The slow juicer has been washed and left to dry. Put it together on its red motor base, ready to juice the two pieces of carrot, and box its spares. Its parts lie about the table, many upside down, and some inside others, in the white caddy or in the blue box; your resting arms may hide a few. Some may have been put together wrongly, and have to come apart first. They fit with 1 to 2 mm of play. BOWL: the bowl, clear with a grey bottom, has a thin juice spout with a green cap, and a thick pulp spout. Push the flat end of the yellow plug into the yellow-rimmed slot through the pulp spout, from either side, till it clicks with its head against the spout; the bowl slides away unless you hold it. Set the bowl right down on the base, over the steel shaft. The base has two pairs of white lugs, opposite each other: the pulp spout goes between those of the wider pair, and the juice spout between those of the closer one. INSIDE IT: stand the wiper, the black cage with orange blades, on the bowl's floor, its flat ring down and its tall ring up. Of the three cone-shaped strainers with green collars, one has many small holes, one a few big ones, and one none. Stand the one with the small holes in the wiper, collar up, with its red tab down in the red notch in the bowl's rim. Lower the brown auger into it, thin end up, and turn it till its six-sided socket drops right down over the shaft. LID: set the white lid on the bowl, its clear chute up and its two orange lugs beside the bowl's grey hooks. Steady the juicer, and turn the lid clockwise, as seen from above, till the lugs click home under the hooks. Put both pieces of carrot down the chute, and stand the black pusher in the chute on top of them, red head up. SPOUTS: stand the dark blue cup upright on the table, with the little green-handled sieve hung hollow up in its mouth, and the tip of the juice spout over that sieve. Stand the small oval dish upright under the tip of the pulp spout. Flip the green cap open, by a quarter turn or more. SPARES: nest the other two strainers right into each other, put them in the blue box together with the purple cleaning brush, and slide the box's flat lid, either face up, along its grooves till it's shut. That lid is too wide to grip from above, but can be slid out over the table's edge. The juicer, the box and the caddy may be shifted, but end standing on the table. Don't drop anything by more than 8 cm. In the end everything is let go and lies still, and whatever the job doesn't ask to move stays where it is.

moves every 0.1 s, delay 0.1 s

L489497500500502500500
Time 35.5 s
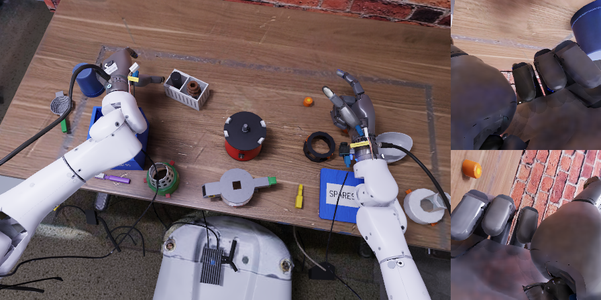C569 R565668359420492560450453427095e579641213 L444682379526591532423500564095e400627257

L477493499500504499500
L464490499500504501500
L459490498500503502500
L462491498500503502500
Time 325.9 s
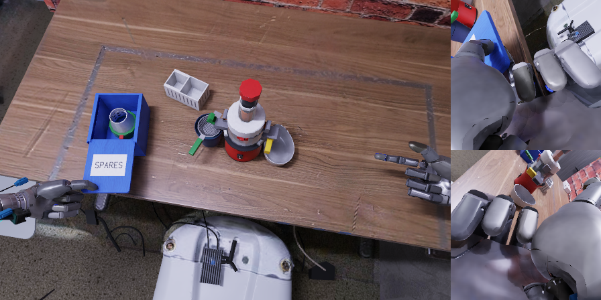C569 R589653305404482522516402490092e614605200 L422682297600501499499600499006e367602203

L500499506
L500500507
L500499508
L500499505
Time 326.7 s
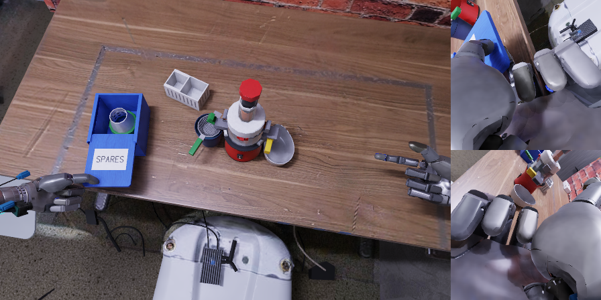C569 R589653305404482522516402490092e614605200 L423681301600501499499600499006e367603206

hold
L499500506
L499500512
L500499516
L501499516
L501499510
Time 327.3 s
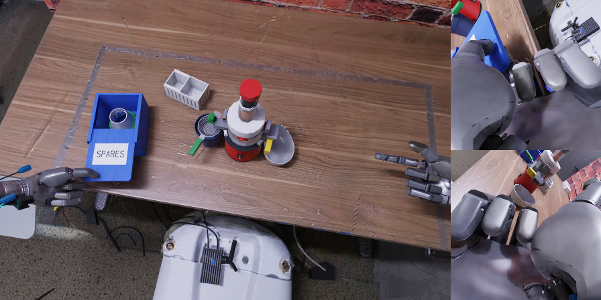C569 R589653305404482522516402490092e614605200 L422681305600501499499600499006e367603210

L500499509
L500500509
L500499510
L501499507
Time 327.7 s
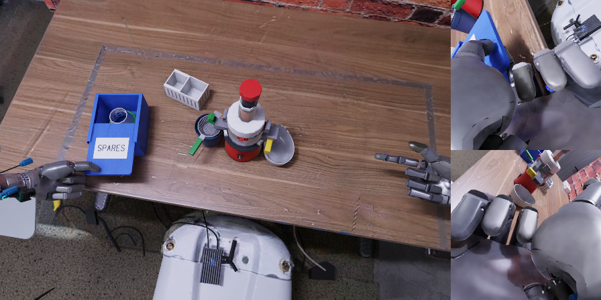C569 R589653305404482522516402490092e614605200 L422681309600501499499600499006e367604213

L501499506
L500499506
L500499508
L500499508
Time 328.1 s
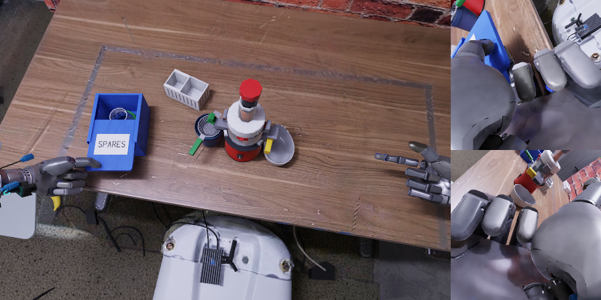C569 R589653305404482522516402490092e614605200 L422681311600501499499600499006e367604216

L501499505
L501500502
hold
hold
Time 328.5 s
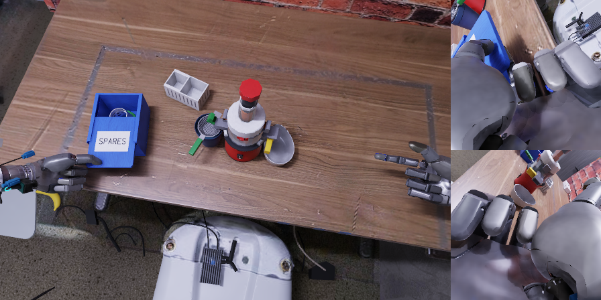C569 R589653305404482522516402490092e614605200 L423681313600501499499600499006e367604217

hold
L500499500500500501530
L500500500500500501530
L500500500501500500517
hold
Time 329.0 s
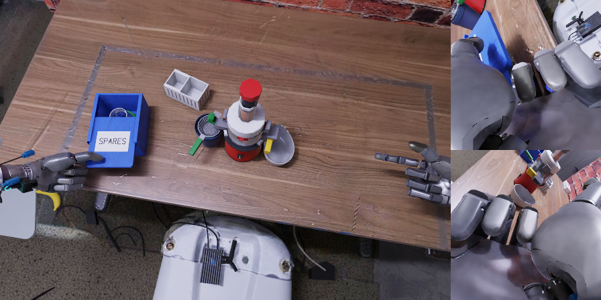C569 R589653305404482522516402490092e614605200 L423681313600501499499600500029e367604217

hold
hold
hold
L500500489
L500500478
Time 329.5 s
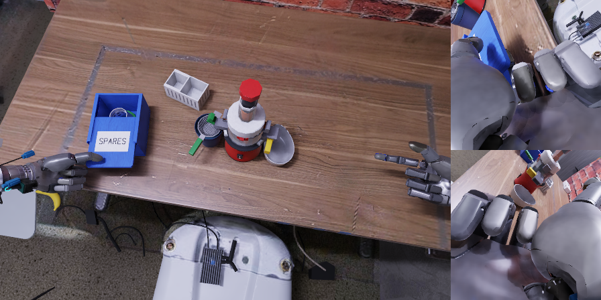C569 R589653305404482522516402490092e614605200 L422681312600501499499600500030e367605216

L501500475499497500500
L501500479499494500500
L504496487499489499500
L505494494499484499500
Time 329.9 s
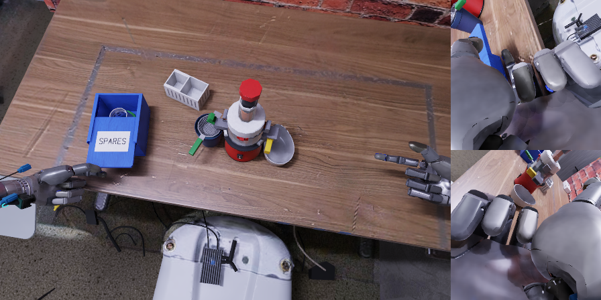C569 R589653305404482522516402490092e614605200 L423681305600502506498600500030e368605206

L506491497500482499500
L506490498501482499500
L507490498501482499500
L507491498500482499500e528523464
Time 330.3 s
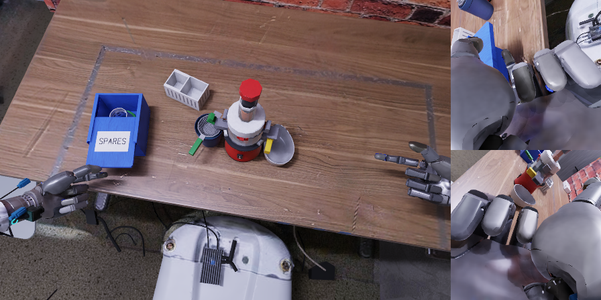C569 R589653305404482522516402490092e614605200 L424678305595502531498600499030e374612191

L506492499500485499500e526519471
L506492500501488498500
L504494509501493499500
L503498515
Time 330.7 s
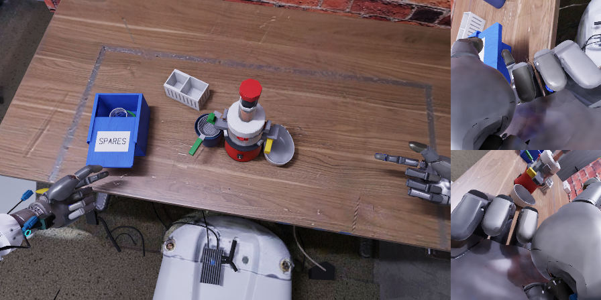C569 R589653305404482522516402490092e614605200 L426675305587502549499600498030e382618182

L501498522
L501498523
L501498523
L502498522
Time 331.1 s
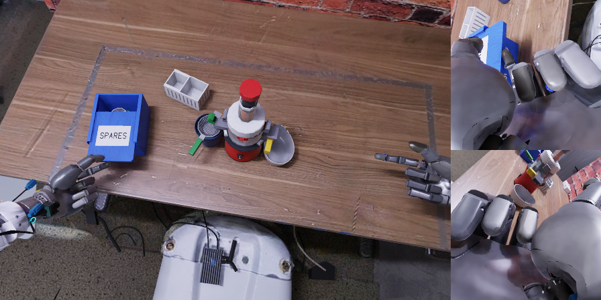C569 R589653305404482522516402490092e614605200 L426675312587502550499600498030e382621187

L501499514
L501499512
L501500513
L501499514
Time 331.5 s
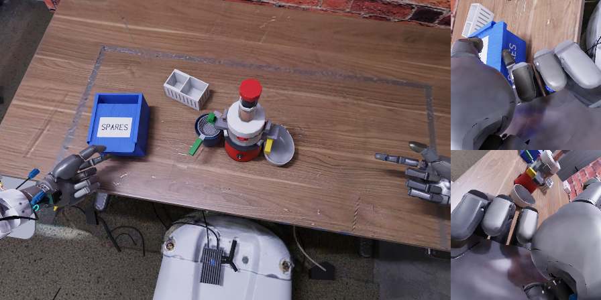C569 R589653305404482522516402490092e614605200 L426675318587502550499600498030e381623193

L502498509
L501499507
L501499507
L501499508
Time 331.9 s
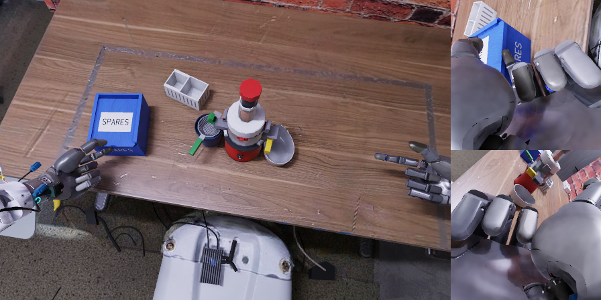C569 R589653305404482522516402490092e614605200 L426675321587502550499600498030e381624197

L501499508
L501500508
L501499507
L501499504
